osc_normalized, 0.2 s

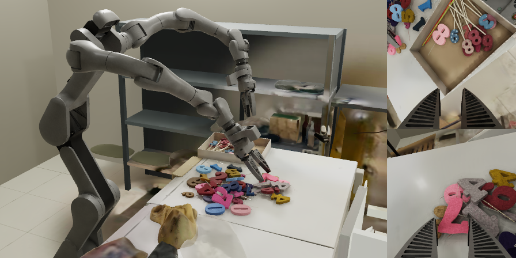R 730 -17 29, 62 1 -79, -18 -97 -15, 63. L 582 358 163, 29 -30 -91, -64 65 -42, 44. Camera 1018 -1670 832, -32 88 -34, 94 34 0

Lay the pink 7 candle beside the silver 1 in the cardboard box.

[-0.003, -0.003, -0.004, -0.005, -0.006, -0.002, 0.09, 0.000, 0.000, 0.000, 0.000, 0.000, 0.000, 0.25]
